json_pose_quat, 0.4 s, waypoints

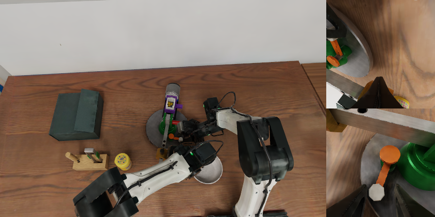R 334 -94 37, -5 76 -65, 100 8 1, 36. L 249 -40 67, 43 21 -88, -90 21 -38, 0. Camera 55 -3 819, 48 -3 -88, -6 -100 -1
{"right": {"position": [0.334, -0.094, 0.037], "rotation": [0.303, -0.615, -0.668, -0.288], "gripper": 0.036}, "left": {"position": [0.249, -0.040, 0.067], "rotation": [0.236, -0.624, 0.743, -0.060], "gripper": 0.000}}

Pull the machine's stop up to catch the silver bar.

{"right": {"position": [0.332, -0.094, 0.036], "rotation": [0.306, -0.614, -0.668, -0.288], "gripper": 0.033}, "left": {"rotation": [0.237, -0.624, 0.743, -0.060]}}
